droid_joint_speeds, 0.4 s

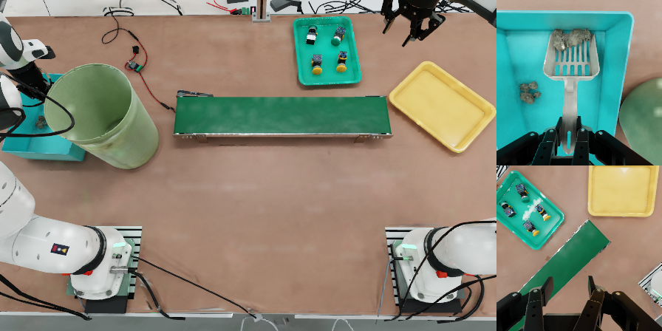R joints 12 -6 9 -103 1 97 67, 494 -327 433, 0 0 -100, -71 -70 0, 55. L joints -12 22 35 -116 -8 120 30, 484 740 139, -25 1 -97, -4 -100 0, 23. Camera -47 29 1034, 32 2 -95, 0 -100 -2

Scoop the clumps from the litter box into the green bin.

[0.00, 0.00, 0.00, 0.00, 0.00, 0.00, 0.00, 0.38, 0.00, -0.01, 0.00, -0.01, -0.01, 0.02, 0.01, 1.00]
